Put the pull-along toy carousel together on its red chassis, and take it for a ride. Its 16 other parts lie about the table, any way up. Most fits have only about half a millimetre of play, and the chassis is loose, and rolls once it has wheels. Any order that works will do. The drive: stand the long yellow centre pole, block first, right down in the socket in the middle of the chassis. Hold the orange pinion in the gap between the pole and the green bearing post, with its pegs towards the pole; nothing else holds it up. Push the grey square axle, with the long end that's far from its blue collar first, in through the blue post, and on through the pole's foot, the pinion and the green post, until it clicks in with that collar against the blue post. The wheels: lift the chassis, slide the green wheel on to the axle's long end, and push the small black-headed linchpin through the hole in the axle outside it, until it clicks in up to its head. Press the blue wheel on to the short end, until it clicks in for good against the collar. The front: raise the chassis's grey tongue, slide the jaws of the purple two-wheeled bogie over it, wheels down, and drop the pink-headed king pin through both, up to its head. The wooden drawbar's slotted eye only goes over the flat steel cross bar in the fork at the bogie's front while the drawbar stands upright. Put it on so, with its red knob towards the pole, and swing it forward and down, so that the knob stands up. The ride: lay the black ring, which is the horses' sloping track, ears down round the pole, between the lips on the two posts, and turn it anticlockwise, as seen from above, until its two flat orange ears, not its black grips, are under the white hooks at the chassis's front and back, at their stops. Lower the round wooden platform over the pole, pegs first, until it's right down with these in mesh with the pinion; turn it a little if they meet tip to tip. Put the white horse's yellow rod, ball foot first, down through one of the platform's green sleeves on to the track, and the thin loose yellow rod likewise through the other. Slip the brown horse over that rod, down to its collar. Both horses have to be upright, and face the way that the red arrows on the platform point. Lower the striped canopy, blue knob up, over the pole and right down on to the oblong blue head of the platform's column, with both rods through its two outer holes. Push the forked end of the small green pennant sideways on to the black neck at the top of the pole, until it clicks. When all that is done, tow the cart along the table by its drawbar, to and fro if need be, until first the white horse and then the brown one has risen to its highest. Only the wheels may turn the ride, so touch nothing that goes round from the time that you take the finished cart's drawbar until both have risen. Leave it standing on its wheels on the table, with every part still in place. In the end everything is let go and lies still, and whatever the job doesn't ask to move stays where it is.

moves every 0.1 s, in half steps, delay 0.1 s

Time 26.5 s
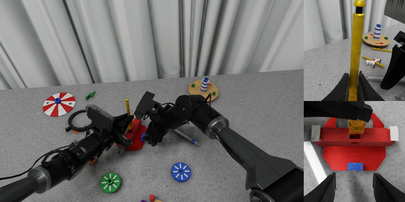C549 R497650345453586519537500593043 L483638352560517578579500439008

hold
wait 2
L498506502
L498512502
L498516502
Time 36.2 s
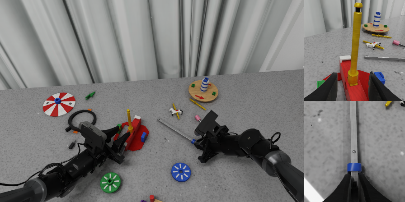C549 R538663342455579542565496576008 L476647345560518578580500439034

R510432477500492500494 L480414498481482508513
R522440454502486500494 L497434490475482512513
R517476447500476502494 L513486487464486517506
R504504454500470502494 L519520490456486518500
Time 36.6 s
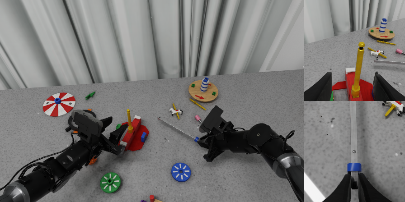C549 R540653337452579539560496580008 L475635344553527581584498446046

R491528465498470504494 L517542494454486520500
R484532474497474506494 L513552495456486522500
R482530482495478508494 L506558497460488524500
R483532484493482509494 L502560498462488525500
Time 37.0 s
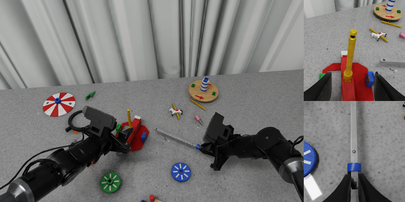C549 R539655332447578533546494589008 L478639342544550575588495452046

R489524489493490507494 L498544500474492518500
R491520491493494507494 L494536499478492516500
R491516491493494507494 L492532499480494516500
R491516491493496509494 L492530499482494516500
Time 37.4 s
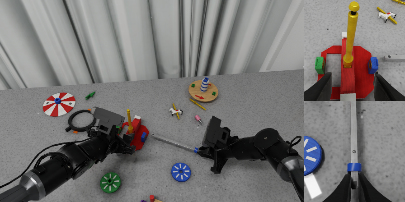C549 R538657331444578530540494591008 L479646341536563569590495457046

R493514491493498509494 L492528497482494516500
R495512491491500507494 L490526497484494517500
R495512493491500507494 L488522499487496515500
R495512493491500507494 L488522499487496515500
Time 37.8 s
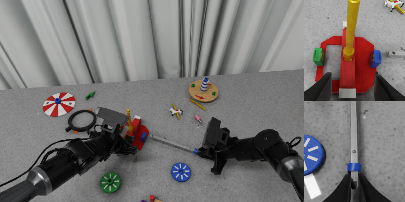C549 R538657331443577529539494592008 L479649341531570564592496460046

R495512493491500507494 L488524497487496515500
R495508493493500505494 L486522497489496515500
R496504496 L488516497493498513500
L488510499495498512500
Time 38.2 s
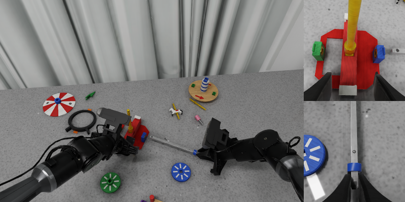C549 R537659330442577527539497592008 L479652340528574561592497462046

L488508501497498510500
L486506501497498510500
L486506501497500510500
L490506501497500508500
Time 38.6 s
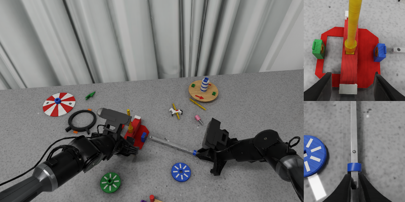C549 R537659330441577526539498592008 L479652340526575560593497462046

L492504501499500506500
L494502501
L496500502
hold
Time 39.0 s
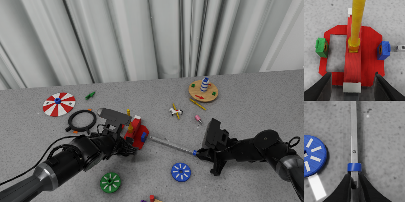C549 R537659330441577526539498592008 L478652340524576560593500462046

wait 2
R492502501 L503512508
R486504501502498498494 L506524519
R488504501 L508530525
R492502503 L509528529
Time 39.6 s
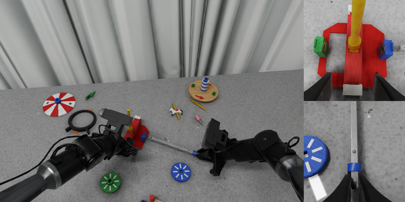C549 R536659329441577526538498592008 L478655341523577559593501462046

R495502506 L510518527
R499500506 L510512525
R499500506 L506506519
R499500506 L505502514
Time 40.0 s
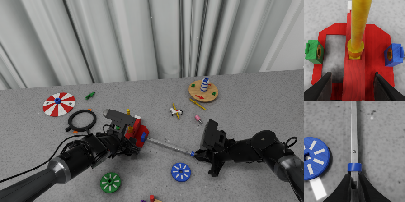C549 R536659329441577526537498593008 L479661345523578558592501462046

R500500504 L503496510
L503492508
L501490506
L502490504
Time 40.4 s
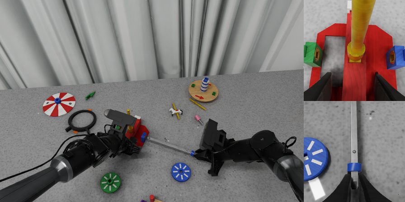C549 R536659330442577526538497593008 L479661346523578558592501462046

L502490504
L502490504
L502492504
L500494502
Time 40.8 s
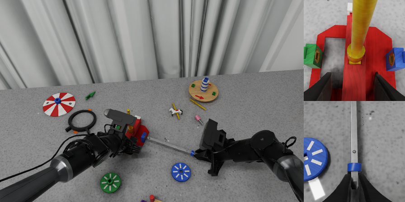C549 R535659330442577526538497593008 L480661346524577559593501462046

L500494500
hold
hold
L500498500500500500460
